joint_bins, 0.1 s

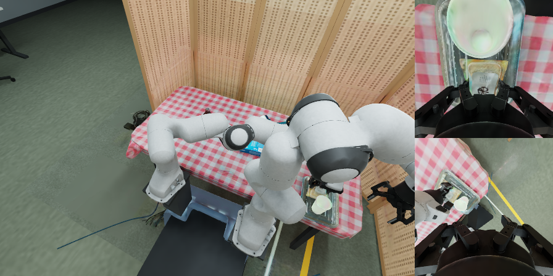R joints -30 -10 -33 -133 -11 109 -60, 167 -636 260, -20 18 -96, -67 -75 0, 85. L joints -49 83 -54 -38 56 104 49, 307 -482 29, -2 1 -100, -12 99 1, 64. Camera -414 -214 1030, 57 32 -76, 48 -88 0

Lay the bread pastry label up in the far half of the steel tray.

128 128 128 128 128 128 128 254 128 127 131 127 125 129 128 191
